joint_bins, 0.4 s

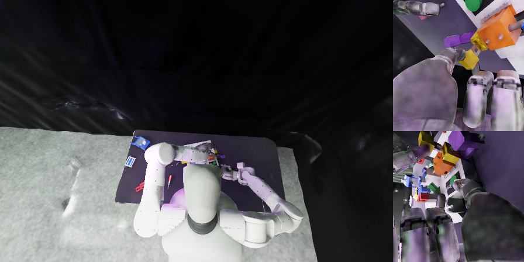R joints 34 -55 32 91 111 -47 -31, 416 -118 92, 78 54 -30, 49 -84 -23, 25, tips -39 -78 198, -35 -108 196, -18 -75 99, 1 -78 91, 19 -87 80. L joints 111 -4 -50 82 -21 -25 -21, 504 -89 119, -1 -51 -86, 97 22 -15, 20, tips -41 82 195, -41 111 196, -17 75 101, 3 76 93, 21 82 84. Camera -86 36 1324, 53 2 -85, 8 -100 2

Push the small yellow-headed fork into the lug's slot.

128 128 128 128 128 128 128 73 128 128 128 128 128 128 128 128 128 128 128 128 128 128 128 125 128 127 126 127 127 129 31 128 128 128 128 128 128 128 128 128 128 128 128 128 128 128
